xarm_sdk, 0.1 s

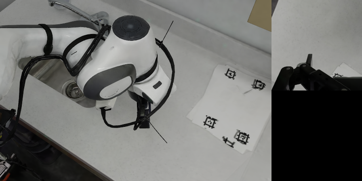R 455 -264 176, 10 -7 -99, 88 47 6, 88. Camera 65 -455 926, 48 28 -83, 50 -87 0
arm.set_servo_cartesian([454.8, -263.7, 175.5, 176.6, 6.1, 117.9])
arm.set_gripper_position(850)

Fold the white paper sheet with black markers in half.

arm.set_servo_cartesian([476.9, -303.7, 168.6, 174.0, 5.3, 110.7])
